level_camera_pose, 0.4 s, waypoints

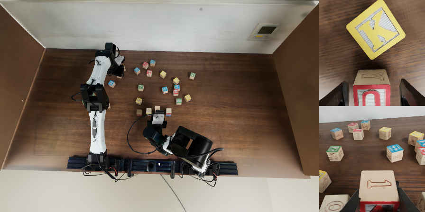R -14 848 296, -1 23 97, 100 7 -1, 30. L -266 907 572, 4 98 18, 97 1 -26, 49. Camera 933, 0 93 36, 100 0 0
R497712324499523597600507499030 L434727393504598518597501474049

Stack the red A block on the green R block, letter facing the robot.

R498713324501524597600500499020 L434727393504598518597501475050
